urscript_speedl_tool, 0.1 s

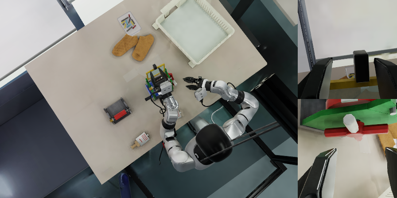R 190 1333 254, -85 49 20, -31 -77 56, 39. L 27 1205 285, -42 -14 90, 90 10 43, 37. Camera 1474, 0 99 13, 100 0 0

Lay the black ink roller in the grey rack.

speedl(in_tool([0.000, 0.000, 0.000, 0.00, 0.00, 0.00]), a=5) # right
rq_move(137) # right
speedl(in_tool([-0.048, 0.007, -0.035, -0.56, -0.45, 0.63]), a=5) # left
rq_move(137) # left
